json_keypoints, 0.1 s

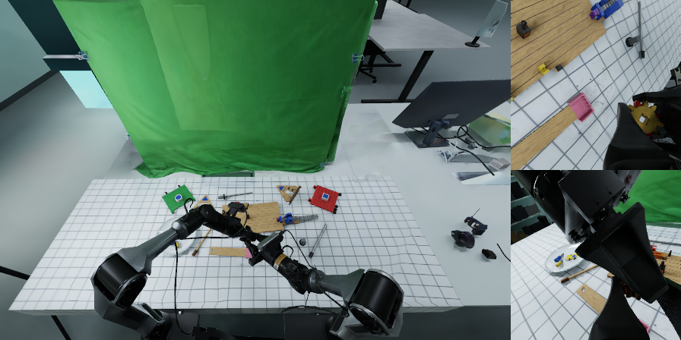R 251 -12 148, 65 71 -25, 67 -70 -23, 39. L 264 -4 152, 1 -65 -76, -49 -67 57, 38. Camera -58 -43 899, 65 2 -76, 2 -100 -1
{"right": {"points": [173.1, -98.1, 178.5, 231.7, 8.1, 154.9, 271.3, -33.1, 141.3]}, "left": {"points": [262.3, 74.2, 242.6, 249.8, -23.5, 168.2, 278.1, 15.2, 135.3]}}

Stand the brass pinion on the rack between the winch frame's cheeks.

{"right": {"points": [173.2, -98.3, 178.4, 244.7, -5.5, 150.4, 258.3, -19.5, 145.8]}, "left": {"points": [262.5, 74.1, 242.4, 246.8, -28.0, 171.7, 281.4, 19.3, 131.4]}}
